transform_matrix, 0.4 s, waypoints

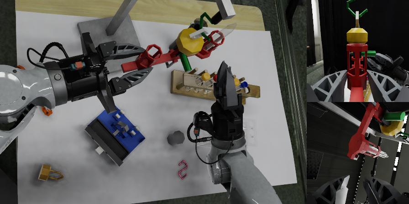R 379 -254 272, 79 26 55, -61 23 76, 26. L 380 -47 300, 26 -96 0, -96 -26 0, 29. Camera 149 203 924, 22 -38 -90, -10 -93 37
right matrix: -0.067 -0.606 0.793 0.379 0.938 0.233 0.258 -0.254 -0.340 0.761 0.552 0.272; gripper: 0.026
left matrix: 0.000 -0.965 0.264 0.380 -0.003 -0.264 -0.965 -0.047 1.000 0.000 -0.003 0.300; gripper: 0.029

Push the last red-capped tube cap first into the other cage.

right matrix: -0.100 -0.463 0.880 0.373 0.991 -0.121 0.049 -0.266 0.084 0.878 0.472 0.236; gripper: 0.027
left matrix: 0.001 -0.965 0.263 0.380 -0.003 -0.263 -0.965 -0.047 1.000 0.000 -0.003 0.300; gripper: 0.001
